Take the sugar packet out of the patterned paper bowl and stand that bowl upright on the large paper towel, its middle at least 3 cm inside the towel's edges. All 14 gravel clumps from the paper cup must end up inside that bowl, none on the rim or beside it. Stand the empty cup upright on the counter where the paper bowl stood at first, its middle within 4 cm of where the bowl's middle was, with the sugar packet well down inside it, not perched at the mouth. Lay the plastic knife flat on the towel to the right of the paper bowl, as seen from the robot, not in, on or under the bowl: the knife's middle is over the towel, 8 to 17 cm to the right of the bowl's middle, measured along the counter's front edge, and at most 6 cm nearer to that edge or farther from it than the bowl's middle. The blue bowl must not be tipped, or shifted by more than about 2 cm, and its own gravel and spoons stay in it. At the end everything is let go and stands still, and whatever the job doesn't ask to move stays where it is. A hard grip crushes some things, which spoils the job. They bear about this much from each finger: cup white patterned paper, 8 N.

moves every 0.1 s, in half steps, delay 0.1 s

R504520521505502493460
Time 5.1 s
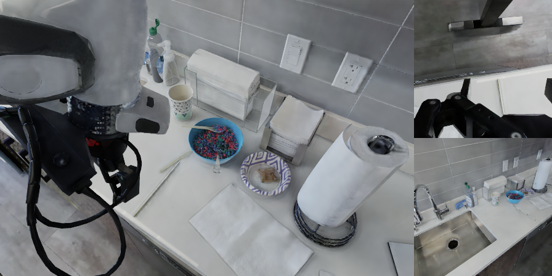C552 R455609305474595485427490567087e374510256

R509540545510504487460
R512560564514506482460
R507568575514508482460
R506572578515508480460
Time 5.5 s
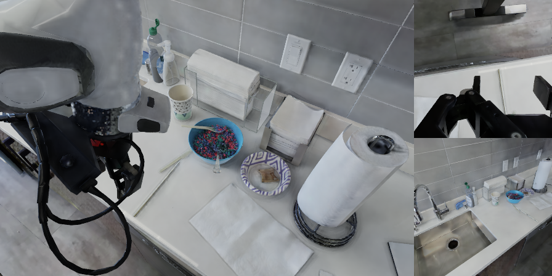C552 R458615312481598491427493568056e375510257

R508570579515508480466
R510570578517508481476
R510568578517510481485
R511568576517510481494
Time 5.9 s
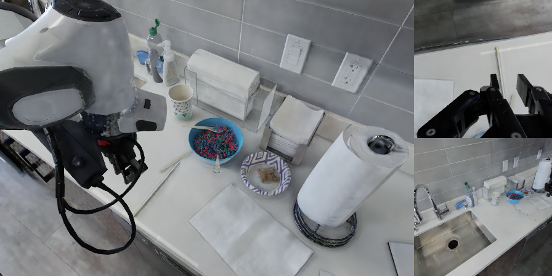C552 R460625323492600499428495569022e377510260

R511570576517510481500
R511570576517510481500
R511570576517510481500
R511570576517508481500
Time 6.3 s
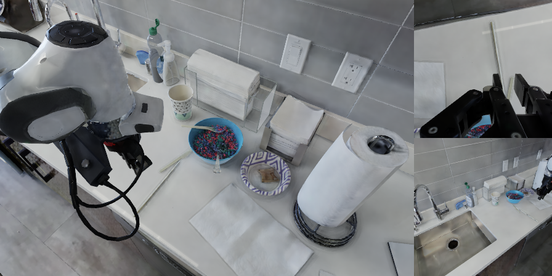C552 R462635334503600507430497571022e380511265

R513570577515508480500
R513572577515508480500
R515572578517510481500
R515574578517510481500
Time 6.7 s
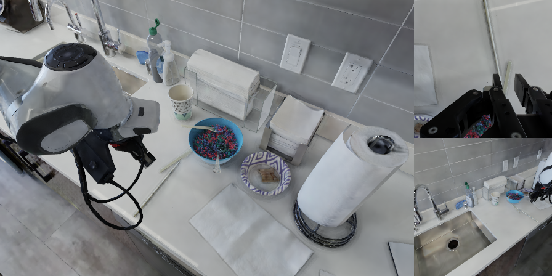C552 R464645345514598514431499573022e385513273

R516574576517510481500
R516576576516508483500
R516578574514508482500
R516574570513508484500
